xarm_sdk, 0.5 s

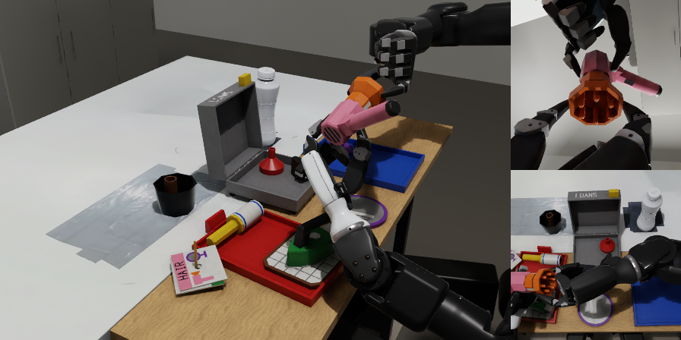R 319 123 278, 23 97 -12, -95 25 19, 53, tips 22 56 204, 18 130 203, 3 68 134, -20 76 137, -43 84 138. L 328 184 249, -9 -38 92, 99 -15 4, 41, tips 5 81 186, 9 144 182, 20 97 133, 42 104 129, 65 111 125. Camera 57 906 578, 45 -76 -48, -86 -51 1
right.set_servo_cartesian([319.0, 123.2, 278.2, 122.7, 76.7, -161.4])
right.set_gripper_position(477)
right.move_thumb(21.9, 56.5, 204.2)
right.move_index(17.7, 130.0, 202.7)
right.move_middle(3.3, 68.4, 134.4)
right.move_ring(-20.2, 76.2, 136.7)
right.move_little(-43.0, 84.5, 138.0)
left.set_servo_cartesian([328.1, 183.9, 249.0, 2.5, 23.0, -97.5])
left.set_gripper_position(397)
left.move_thumb(5.2, 81.4, 185.6)
left.move_index(9.5, 143.9, 181.7)
left.move_middle(19.6, 96.7, 132.6)
left.move_ring(41.8, 103.6, 128.8)
left.move_little(64.6, 110.9, 125.5)

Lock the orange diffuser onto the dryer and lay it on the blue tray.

right.set_servo_cartesian([318.5, 121.0, 276.3, 107.1, 58.0, -184.0])
right.set_gripper_position(387)
right.move_thumb(21.9, 56.0, 204.1)
right.move_index(17.7, 130.2, 202.6)
right.move_middle(3.4, 68.4, 134.4)
left.set_servo_cartesian([328.1, 182.7, 247.9, 2.7, 23.6, -97.6])
left.set_gripper_position(301)
left.move_thumb(5.1, 80.6, 185.7)
left.move_index(9.5, 144.4, 181.8)
